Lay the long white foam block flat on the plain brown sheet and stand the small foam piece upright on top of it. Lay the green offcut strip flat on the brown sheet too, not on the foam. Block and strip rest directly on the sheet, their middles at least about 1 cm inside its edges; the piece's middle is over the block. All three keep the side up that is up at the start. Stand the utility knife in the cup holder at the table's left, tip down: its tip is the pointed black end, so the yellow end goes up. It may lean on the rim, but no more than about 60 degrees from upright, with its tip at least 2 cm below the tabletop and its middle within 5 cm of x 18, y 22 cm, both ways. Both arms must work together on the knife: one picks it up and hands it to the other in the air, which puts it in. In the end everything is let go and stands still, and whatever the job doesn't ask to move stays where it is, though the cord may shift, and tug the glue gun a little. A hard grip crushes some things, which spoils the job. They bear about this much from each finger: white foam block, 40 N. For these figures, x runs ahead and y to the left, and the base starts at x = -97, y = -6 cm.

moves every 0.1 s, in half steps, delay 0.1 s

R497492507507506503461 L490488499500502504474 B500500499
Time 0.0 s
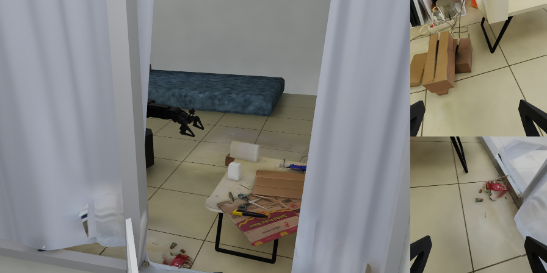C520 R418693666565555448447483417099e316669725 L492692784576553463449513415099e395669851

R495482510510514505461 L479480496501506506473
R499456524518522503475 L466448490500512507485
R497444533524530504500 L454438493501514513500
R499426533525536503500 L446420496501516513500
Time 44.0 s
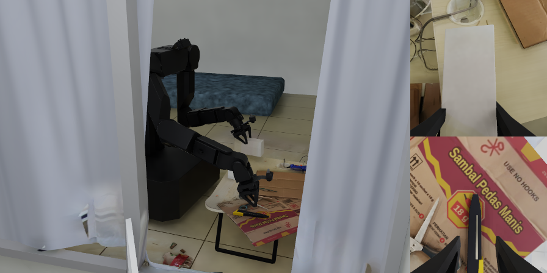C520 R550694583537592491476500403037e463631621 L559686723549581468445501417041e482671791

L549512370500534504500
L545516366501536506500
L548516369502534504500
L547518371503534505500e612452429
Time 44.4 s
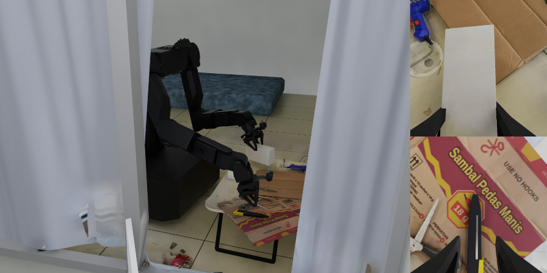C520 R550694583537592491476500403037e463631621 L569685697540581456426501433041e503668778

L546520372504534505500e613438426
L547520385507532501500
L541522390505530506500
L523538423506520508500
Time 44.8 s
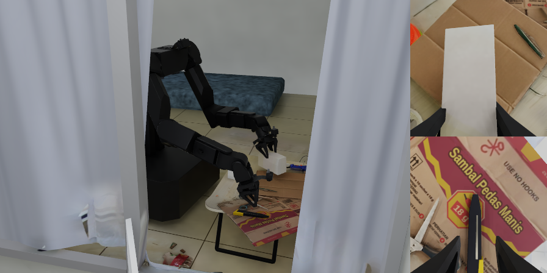C520 R550694583537592491476500403037e463631621 L580685672529580447412502453041e523657765

L513552458508510507500
L498556490505504506500
L493552503507500506500
L491526500e509492500
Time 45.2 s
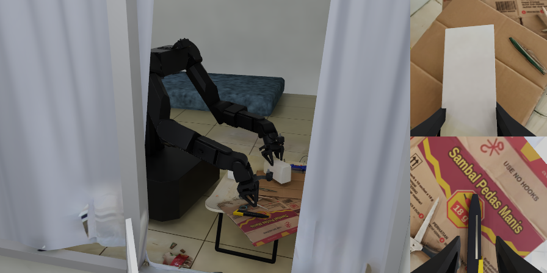C520 R549694583537592491476500403037e463631621 L583690663524581446408501460041e531649756

L490516498e510494502
L496508502503502501536
L508504507501500502536
L510504506503498501523
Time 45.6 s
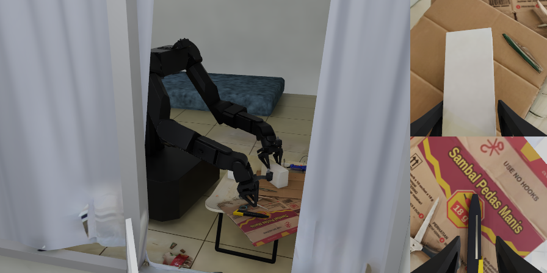C520 R549694583537592491476500403037e463631621 L580692662522581446408500462062e531648756

L511504508503498501505
L504502505
L502502504
hold
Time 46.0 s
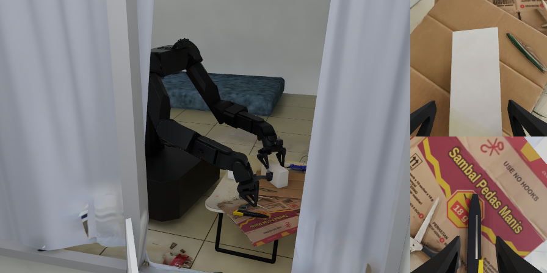C520 R549694583537592491476500403037e463631621 L582693663523582447408500461075e532648756

hold
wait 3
R506522504 L499494503
R512546506 L496486506
R508562507 L498474510
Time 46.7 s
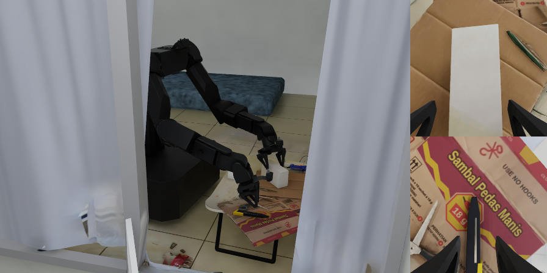C520 R550696582539592490475500403037e464631621 L581693663522583448408499461075e532648756

R515562517502502504500 L494462512
R512546512 L487454510496500495494
R504532509 L478452510495500494494
R500516504503500505494 L464454499493500486489
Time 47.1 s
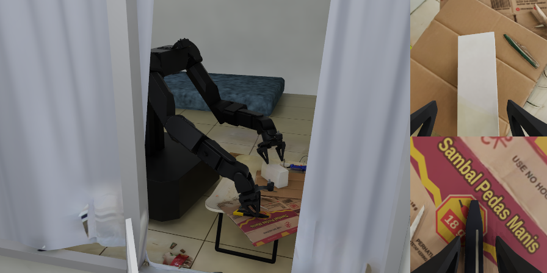C520 R552706583539592489474499403037e472627623 L581685665523582448407502462071e532649759

R501508506502500504494 L456452486491502477489e480522518
R506502508501500502489 L441456475492504475489e479518512
R510502511500498500489 L438460472495508471495
R508502512500498500489 L435462471492506473500
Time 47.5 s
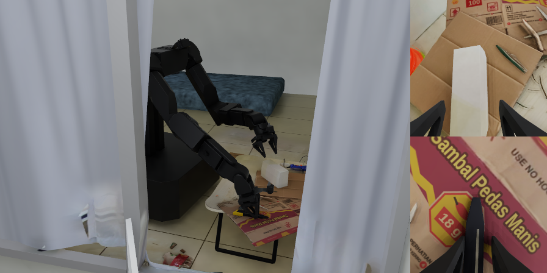C520 R551707582537592490474500403025e475625623 L574676663536576446409515461056e529652761

R507500510500498500489 L434462467492506473500
R509500509500498500490 L430462465492508475500
R508500507500498500490 L427456459491508476500
R503502505500500500494 L434460465492506479500
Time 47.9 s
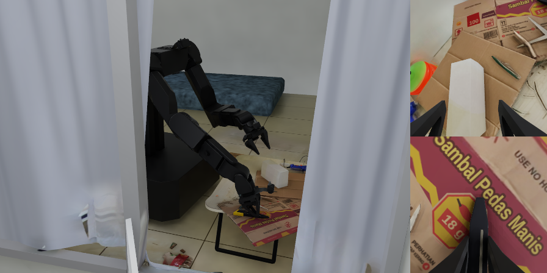C520 R552707583537592490474500403019e475625623 L566669659550566444413534463055e525655761

R500500500500500500494 L439468469493506481500e490502489
R502474499501500497494 L449474476493504486500e498498492
R497452499500500500504 L457476480496506486500
R506434493497498493500 L473476486495504489500
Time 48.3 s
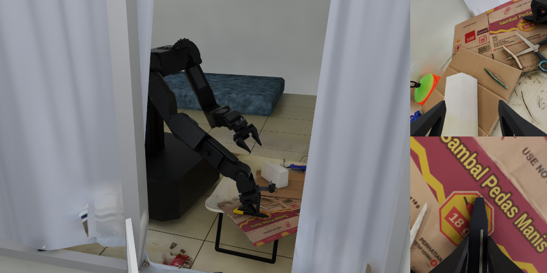C520 R552705586534594491475500403019e474627623 L557664654556558441417543464055e524655758

R503430483497500493500 L480482490497502493500
R505452487497500493500 L484488494
R506476490499500494500 L486490493
R493502494 L488490493
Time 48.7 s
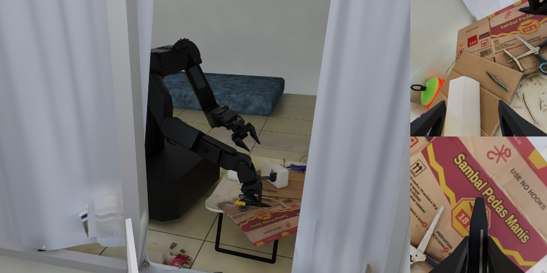C520 R553695585537592490476499403019e468630622 L555663653558555440419547465055e524655758

R490502494 L488490493
R494500492 L488490493
R494500492 L488492493
R492500493 L490492494
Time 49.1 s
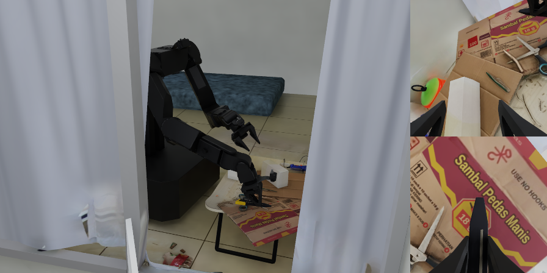C520 R553696585537592491476500403019e467630622 L555662652558555440419547464055e523655758

R492500493 L495496498
R495500494
hold
L498504501
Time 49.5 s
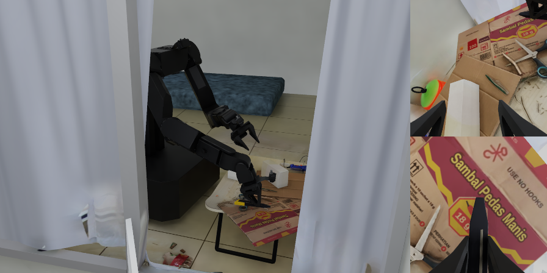C520 R552696584537592490475500403019e467630621 L554661652558554439419547464055e523655757

hold
hold
hold
hold
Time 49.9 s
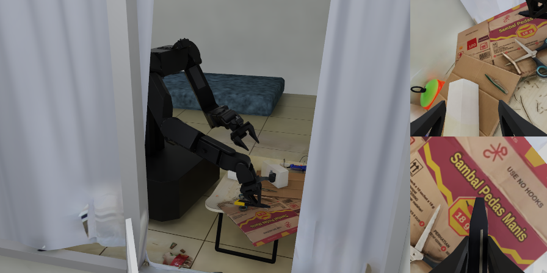C520 R552696584537592490475500403019e467630622 L554661652558554439419547464055e523655757

R507482514506504495500 L500500500499500494500
R513466527514508491500 L500500500497502488500
R526436550523512483500 L496508502499504483500
R535410563533518476500 L503510505500502476500
R547400580536518468500 L503514505498504472500
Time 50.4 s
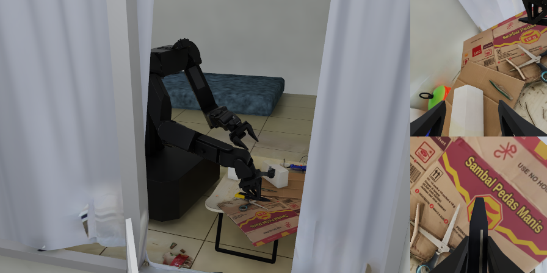C520 R553689590541591501465517408019e464635624 L553659650563545436424554463055e522656758

R555402591537518467500 L507520510500502467500e514496520
R554422605540516468500 L511532515501502464500e514496520
R552434604540518468500 L511530510502504462500
R546454602540520472500 L515526513502500463500
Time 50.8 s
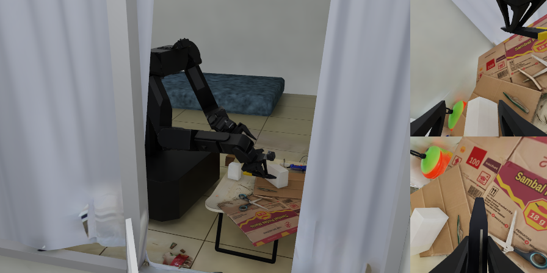C520 R562672606561578518458550425019e462644632 L552658650570523432440570462055e523656759

R546462606542518471500 L509530509502502468500
R545468603540516472500 L510532511503502474500
R538472595536518474500 L515530513504500476500
R527478567526514481500 L515526513505498482500
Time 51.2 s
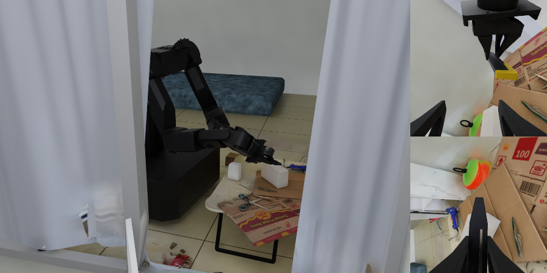C520 R570666624577558527460577450019e466654647 L552658650571504430457581460055e523656760

R517482550518506487500e506518541 L512528512506498488500
R509488523508504494500 L511520510504498494500
R501492506 L511520508
R499496503 L511516508
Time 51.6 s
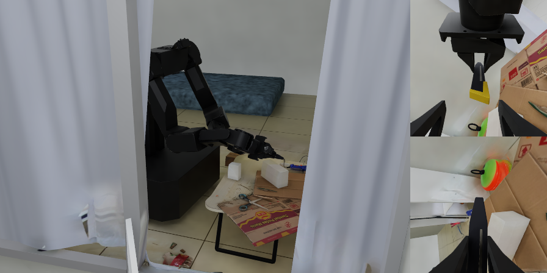C520 R574664632582549529463585462019e468657654 L553660650572499430463584460055e523656760

R500498504 L508512507
L508512507
R500500504 L507510506
L507510506
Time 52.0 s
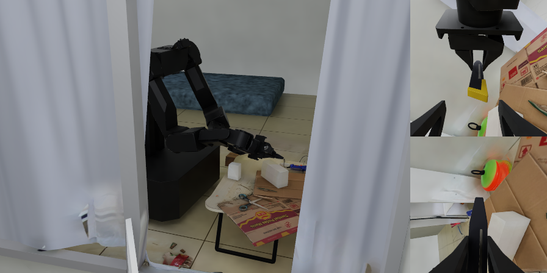C520 R574663632582549529463585462019e467657655 L553661651572499431463584460055e523656760

L504506505
R502498504
hold
hold
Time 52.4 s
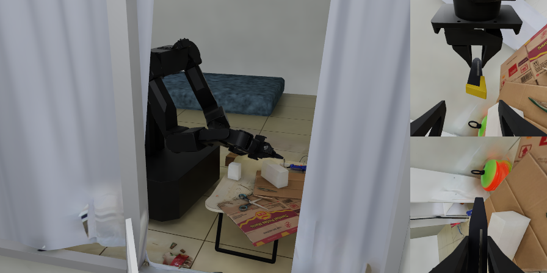C520 R574663633582549529463585461019e467658655 L554662651572500431463584461055e523656760

hold
L517504485
L535508470
L552508460
L553482448
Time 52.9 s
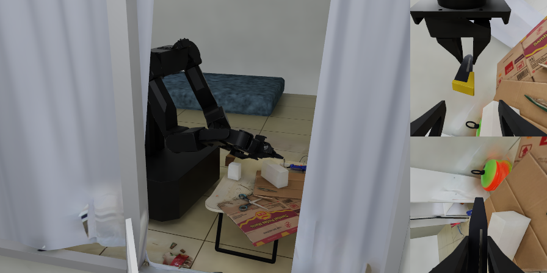C520 R574663633582549529463585461019e467658655 L556667649571501430462585463055e523656759

L546472458
L534482473
L520490486498498501493
L513486490498500501493
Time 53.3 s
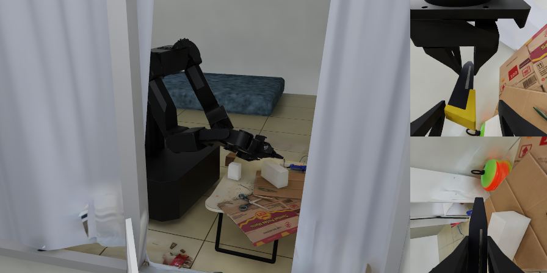C520 R574663633582549529463585461019e467658655 L562666644572501430463585463053e524653752

L508478489496500500486
L509474491496500500486
L506478490496500502486
L505482491498500501486
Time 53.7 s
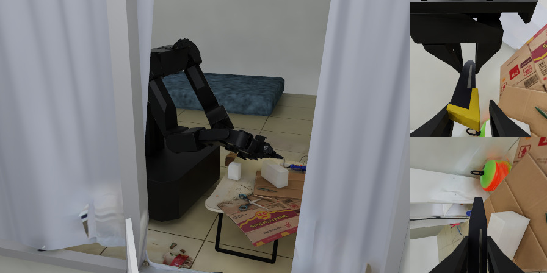C520 R574664632582549529463584461019e467658655 L564666644572500431463585463033e524652752

L503486492498500501486
L498490492498500501486
L495494494498500501488
L495494494498500501493
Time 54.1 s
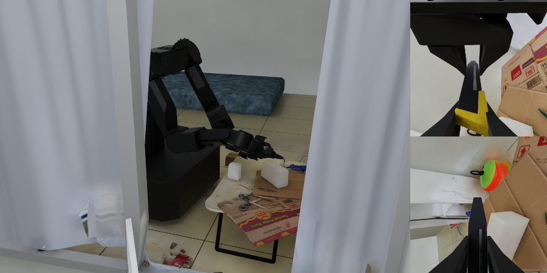C520 R573664632582549528463584462019e467658655 L564665643572500431463585462021e525652751

L497494495498502501493
L497494495498502501493
L498496496
L498496496
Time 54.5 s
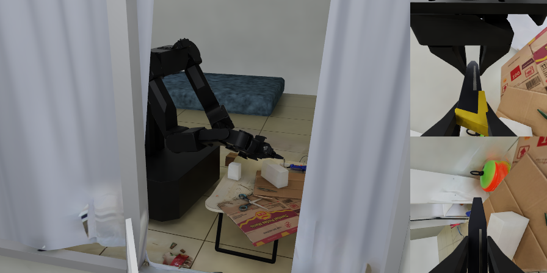C520 R573664632582549528463585462019e467658655 L564665643572501431463585462021e525652751

L498496496
L498496496
L499496498
L499496498
hold
L499496498
L499496498
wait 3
R501500502500500500528 L499496498
R501500502500500500528 L499496498
R501500497500500500518 L502498504
R498500492 L508508512
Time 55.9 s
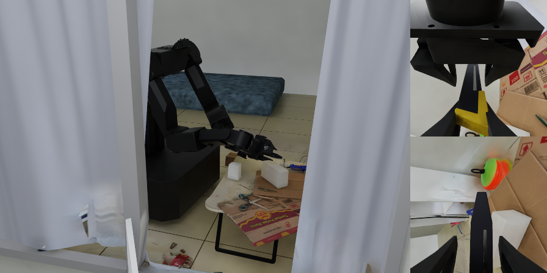C520 R574663633582549530463585461044e468658655 L563663641571500429462584462021e525651750

R498502490 L510510513
R498500492 L506508508
R497500495 L506508508
R484492490 L506508508
R472486487 L503508507
R452476465 L502506528498494505490
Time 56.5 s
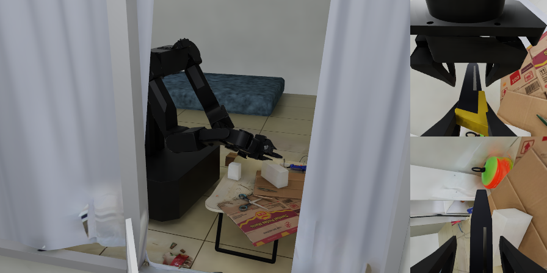C520 R573662634582549531464585461045e467658655 L563663642571500430462584462021e525652751

R433478448 L500504551495490513490
R428492428485508505500 L497504592488484526490
R430500423474512510500 L495504620483478535490
R445512444465512515500 L492498637480476538490
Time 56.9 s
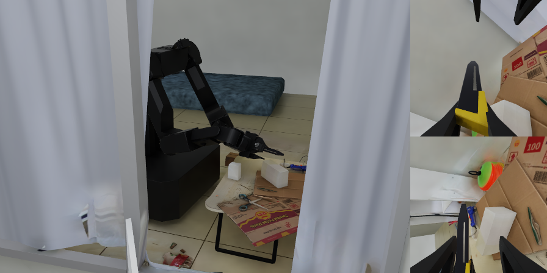C520 R562659624581552526461582458045e460658650 L565665655578507438457578454021e524655760

R461518465459510517500e454496469 L490488638478476537490
R472522487462508518500e464496475 L492484637474474539490
R470524483458508520500 L493492634473472542490
R471522485460508519513 L492502623476470542490
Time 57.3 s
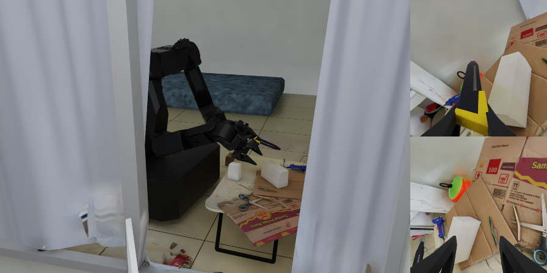C520 R555662615576565502448562442045e453658645 L565667683584525452447555435021e517662781

R471522490460508519513 L494510614478470542490
R470520492460508519507 L496518593478470542490
R467522496460508519500 L498526583478468542490
R467524500462508518500 L500536569478468542490
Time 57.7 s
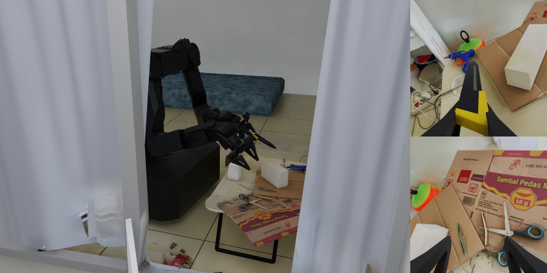C520 R549666611565572475436535432057e449658644 L565672705582546466451527417021e508665793

R466524503462508518500 L502544561479470543490
R470522503467506518500 L520550533482474537490
R474520506472506516500 L537550507485476529490
R480514501480504509500 L537550494493486519490
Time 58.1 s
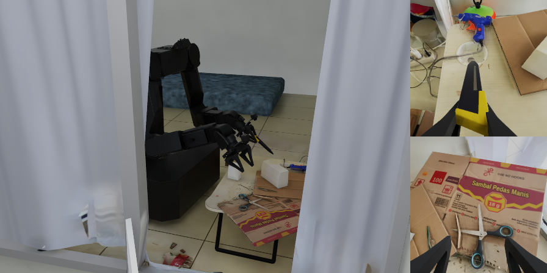C520 R544669610554569452428509431057e446659644 L567681716571565474464502407021e503667795

R485516505488502508500 L540534490498494505490
R487510500494502505500 L523516493
R494508501 L508506494
R494508501 L501500493
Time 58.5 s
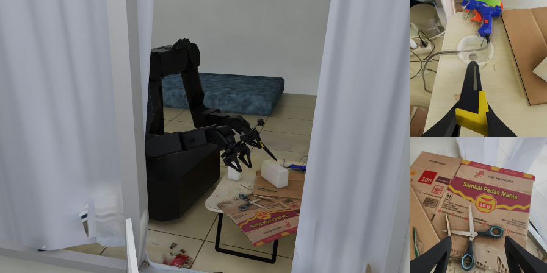C520 R542670611551567446427501432057e445659644 L573688715569568476468499405021e503667791

R494508501 L501498493
R494508501 L501498493
R494508501 L502498495
R494506501 L503498496
R496502500 L504498498
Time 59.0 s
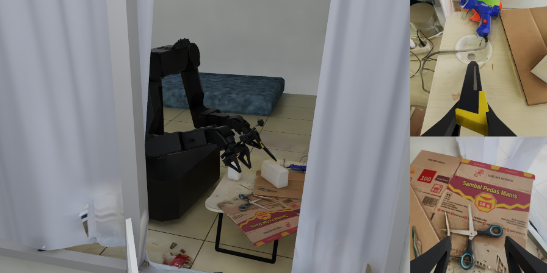C520 R541671611551567446427500432057e445659644 L573688715569568476468498405021e503667791

hold
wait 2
L503506496
L504512494
L511518495
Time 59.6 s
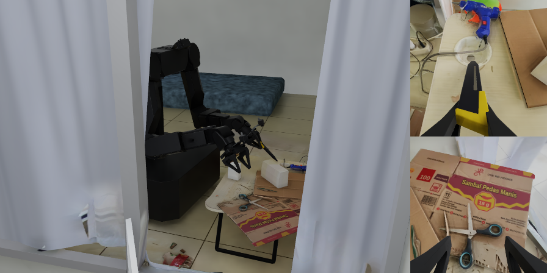C520 R541671611550567446427500432057e445659644 L573688714569568476468498405021e503667790

L515520495
L521520497
L520522495
L520524495
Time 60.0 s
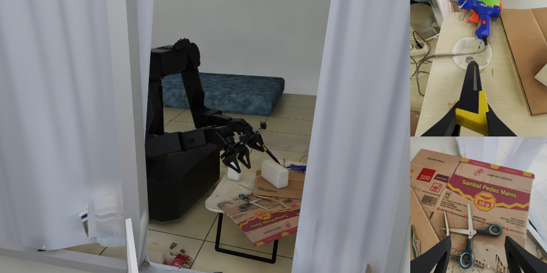C520 R541671611550567446427500432057e445659644 L576691713569568475468498405021e505667788

L521524497
L521524499
L521524497
L521524497
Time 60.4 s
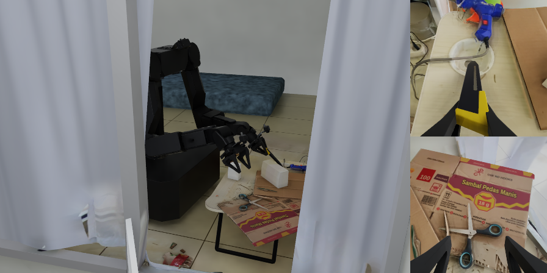C520 R541671611550567446427500432057e445659644 L581696711569568475468498405021e506667786

L520524495
L521524497
L521524497
L521524497
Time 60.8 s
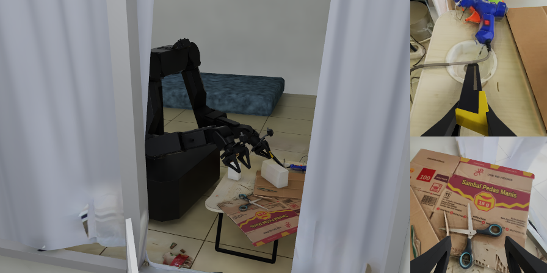C520 R541671611550567446427500432057e445659644 L585700710569568475468498405021e509666784

L519524498
L511514499
L503506501
L500502500498500501532
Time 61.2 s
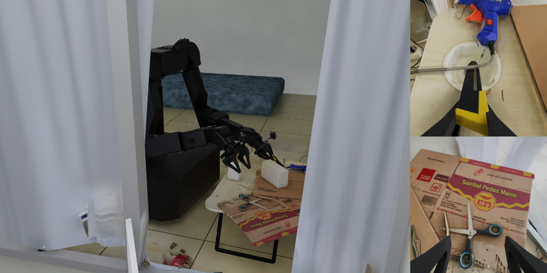C520 R541671611550567446427500432057e445659644 L588703709569568476468498405021e510665782

L500502500498500501532
L499502503501500502523
L498502501501500502505
hold
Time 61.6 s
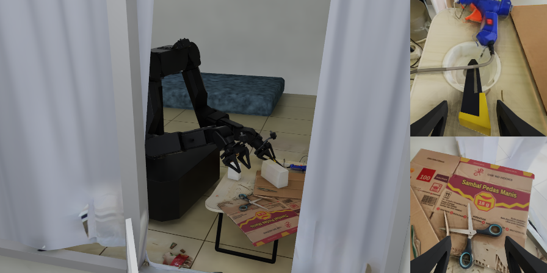C520 R541671611550567446427500432057e445659644 L588703709569568475468497405051e510665782

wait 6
L491482504
L484462508
L471422509
L456400514
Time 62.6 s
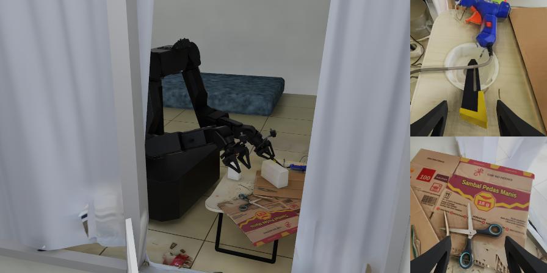C520 R541671611550567446427500432057e445659644 L587698709568570476470497405051e510665782

L429414494498506496507
L409432468498510496507
L388470438501514502505
L378494416500516504500
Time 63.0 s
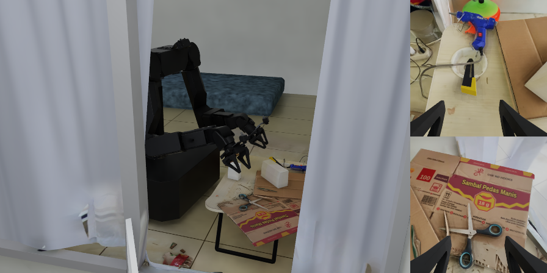C520 R541671611550567446427500432057e445659644 L575683708569569477468500405057e508666784

L375510409500518509500
L377512419502516508500
L382512424501514506500
L378516421502516508500
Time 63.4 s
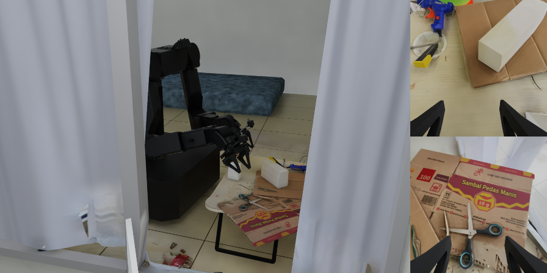C520 R541671611550567446427500432057e445659644 L554682691565570471459500409058e500669773

L386518428503514507500
L397518436505512506500
L421518456505510506500e487496468
L441516468503506505500e503494479
